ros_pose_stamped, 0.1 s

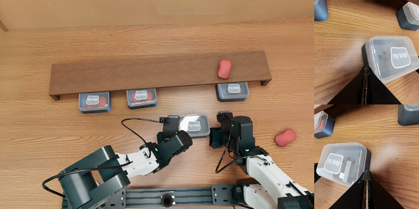R 235 -176 23, 53 37 -76, 17 -93 -32, 0. L 230 -43 23, 58 -34 -74, -14 -94 32, 0. Camera 20 36 903, 35 -1 -94, -3 -100 -1
right_pose: {position: {x: 0.2348, y: -0.1762, z: 0.0233}, orientation: {x: -0.939, y: -0.036, z: -0.290, w: 0.183}}
right_gripper: {position: 0.0000}
left_pose: {position: {x: 0.2297, y: -0.0432, z: 0.0234}, orientation: {x: 0.934, y: -0.019, z: 0.312, w: 0.175}}
left_gripper: {position: 0.0000}

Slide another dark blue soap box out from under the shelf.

right_pose: {position: {x: 0.2191, y: -0.1616, z: 0.0305}, orientation: {x: -0.927, y: -0.070, z: -0.288, w: 0.229}}
left_pose: {position: {x: 0.2103, y: -0.0317, z: 0.0334}, orientation: {x: 0.930, y: -0.006, z: 0.316, w: 0.186}}
